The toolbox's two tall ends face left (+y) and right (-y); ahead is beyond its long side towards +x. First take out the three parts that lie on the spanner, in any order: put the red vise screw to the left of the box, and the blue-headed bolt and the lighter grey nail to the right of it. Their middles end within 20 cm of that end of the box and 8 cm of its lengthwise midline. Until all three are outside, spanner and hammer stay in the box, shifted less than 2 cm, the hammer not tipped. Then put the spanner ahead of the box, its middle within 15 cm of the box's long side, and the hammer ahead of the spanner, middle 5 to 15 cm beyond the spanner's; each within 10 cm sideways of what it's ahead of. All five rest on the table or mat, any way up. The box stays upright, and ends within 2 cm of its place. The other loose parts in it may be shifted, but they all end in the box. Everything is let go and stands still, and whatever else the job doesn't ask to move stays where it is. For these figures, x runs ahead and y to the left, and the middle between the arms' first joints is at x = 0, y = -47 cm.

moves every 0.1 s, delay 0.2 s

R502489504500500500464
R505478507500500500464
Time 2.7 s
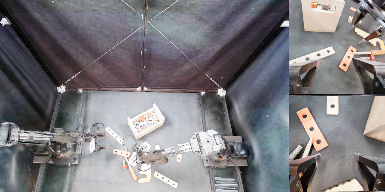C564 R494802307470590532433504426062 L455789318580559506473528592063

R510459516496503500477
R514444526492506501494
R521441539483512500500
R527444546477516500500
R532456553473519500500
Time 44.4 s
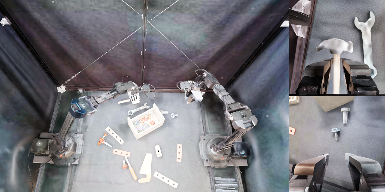C564 R576775379464589472519477404030 L491804396507599508473494596013

L502508499
L501503500
hold
hold
hold
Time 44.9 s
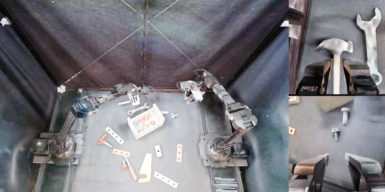C564 R576775379464589472519477404030 L491808396507599508474494596013

hold
L502499499
hold
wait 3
L500499500500500500516
L500499501500500500516
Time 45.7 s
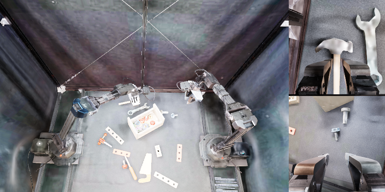C564 R576775379464589472519477404030 L491809396507599508474494596014

L500499500500500500514
hold
hold
hold
hold
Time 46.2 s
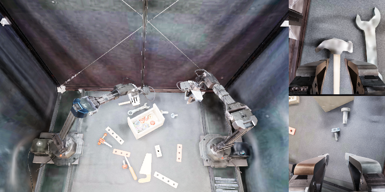C564 R576775379464589472519477404030 L491809396507599508474494596029

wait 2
L500482499
L499465499
L498437498
L497416497
L494419496502500498500
L492431494
L495458496
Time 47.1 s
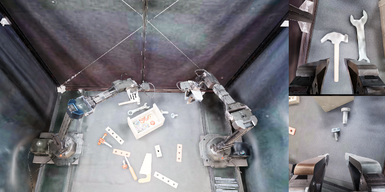C564 R576775379464589472519477404030 L488784394506600507474495596029

L498478499
L501491501
L501493501
L502493501
L502493501
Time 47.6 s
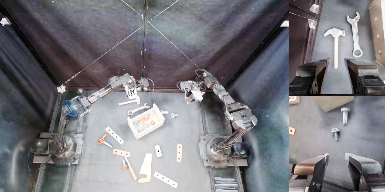C564 R576775379464589472519477404030 L487778393506600507474495596029

L501494501
L501495501
L501497501
hold
hold
hold
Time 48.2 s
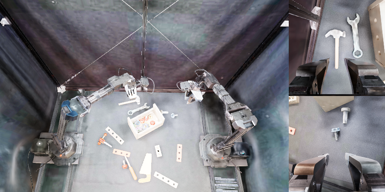C564 R576775379464589472519477404030 L487777393507599508474494596029

hold
hold
hold
hold
hold
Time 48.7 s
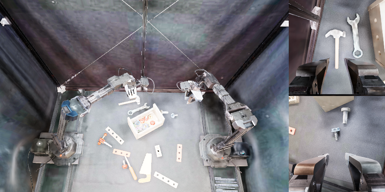C564 R576775379464589472519477404030 L487776393507599508474494596029

hold
hold
hold
hold
hold
